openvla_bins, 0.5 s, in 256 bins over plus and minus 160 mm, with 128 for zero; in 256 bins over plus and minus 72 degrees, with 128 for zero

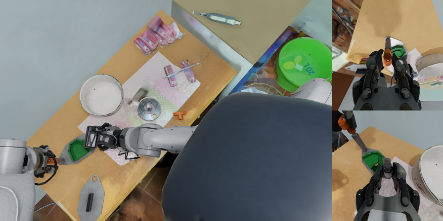R -270 91 941, -90 -2 43, 12 -97 19, 23. L -385 169 872, 0 21 98, 3 -98 21, 21. Camera 1087, 0 -20 -98

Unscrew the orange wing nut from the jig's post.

127 127 127 128 128 128 36 127 128 128 129 119 86 0
